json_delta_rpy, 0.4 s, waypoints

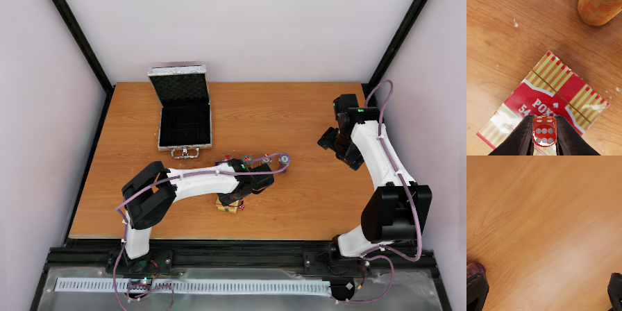R 299 -323 168, 17 -17 -97, -69 -72 0, 89. L 218 29 61, 33 20 -92, 49 -87 -1, 15. Camera -172 -6 965, 51 2 -86, 1 -100 -2

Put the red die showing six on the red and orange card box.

{"right": {"position": {"x": -0.1, "y": 0.0, "z": -0.2}, "rotation": {"roll": 0.0, "pitch": 0.1, "yaw": 0.0}}, "left": {"position": {"x": 0.0, "y": -0.1, "z": -0.3}, "grip": 0.45}}
